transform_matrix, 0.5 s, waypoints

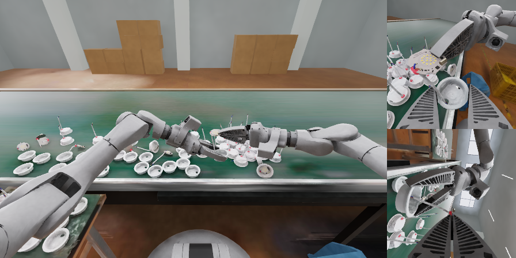R 431 -91 242, 36 92 -14, -8 17 98, 1. L 393 -84 162, 8 -86 -50, -96 -20 18, 74. Base. Camera -118 24 617, 84 1 -54, 1 -100 0
right matrix: -0.930 -0.076 0.358 0.431 0.342 0.173 0.924 -0.091 -0.133 0.982 -0.135 0.242; gripper: 0.001
left matrix: 0.259 -0.962 0.084 0.393 -0.465 -0.201 -0.862 -0.084 0.846 0.184 -0.500 0.162; gripper: 0.074
base: 0.000 0.000 0.000

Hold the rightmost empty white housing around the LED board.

right matrix: -0.930 0.102 0.353 0.427 0.367 0.308 0.878 -0.090 -0.019 0.946 -0.324 0.208; gripper: 0.000
left matrix: 0.260 -0.962 0.084 0.393 -0.465 -0.201 -0.862 -0.084 0.846 0.185 -0.500 0.162; gripper: 0.068
